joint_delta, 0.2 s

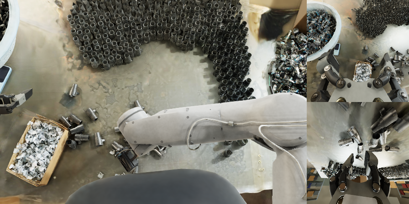R joints 8 -80 -24 -96 -19 -32 76, 346 -26 59, 12 -17 -98, 83 55 1, 32. L joints 79 -54 -112 -125 37 -5 -76, 460 351 282, 80 -21 -57, -25 -97 1, 121. Camera 181 -8 935, 31 -2 -95, -6 -100 0

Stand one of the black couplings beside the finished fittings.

R484481482517478504502499
